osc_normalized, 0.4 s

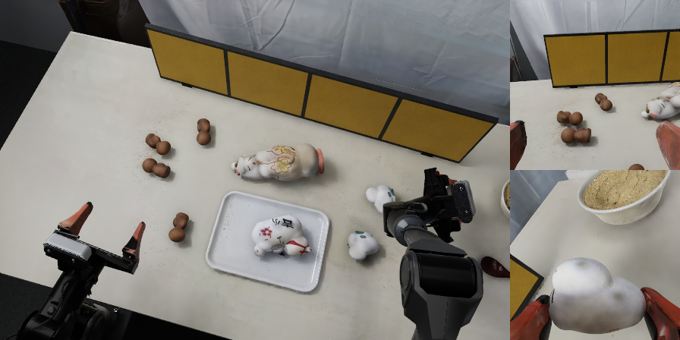R 465 -392 63, 57 -65 -49, -82 -44 -37, 72. L 184 282 201, 99 -8 -13, -9 -99 -5, 100. Camera -8 -48 985, 42 11 -90, 26 -97 0

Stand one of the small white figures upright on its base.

[-0.153, -0.057, -0.057, -0.324, 0.322, 0.002, -0.39, 0.000, 0.000, 0.000, 0.000, 0.000, 0.000, -1.00]
